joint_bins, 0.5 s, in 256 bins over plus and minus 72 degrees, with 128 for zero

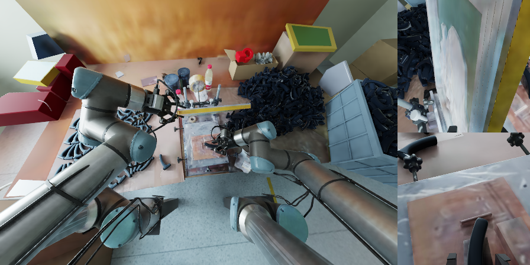R joints 81 -101 145 -136 -54 -268, 346 -64 112, 11 58 -81, 98 -18 0, 40. L joints 64 -107 125 -146 -119 -100, 421 100 340, 25 -67 -69, -82 23 -52, 36. Camera 106 29 741, 46 -1 -89, -1 -100 0

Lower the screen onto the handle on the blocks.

100 104 116 184 125 94 207 128 128 128 128 128 128 104
